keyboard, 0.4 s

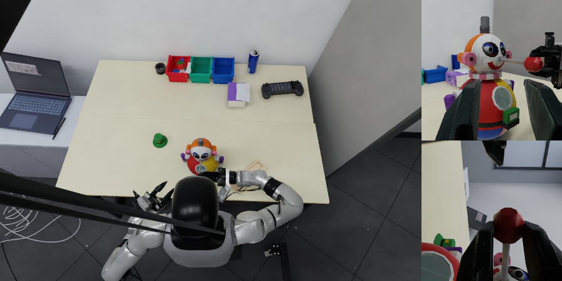R -53 883 312, -100 0 4, 0 -100 -2, 21. L -175 886 274, 67 -32 67, 71 0 -71, 34. Camera 1058, -2 88 47, 100 2 0

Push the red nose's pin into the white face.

R> d1 w5 x21 L> x1
